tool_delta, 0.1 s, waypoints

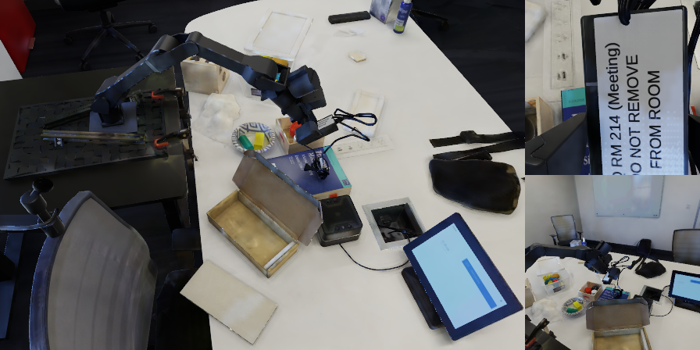R 158 815 813, 62 78 9, 11 2 -99, 46. Camera 1045, 1 79 62, 100 -1 0

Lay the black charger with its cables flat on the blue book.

R455490541504484499455
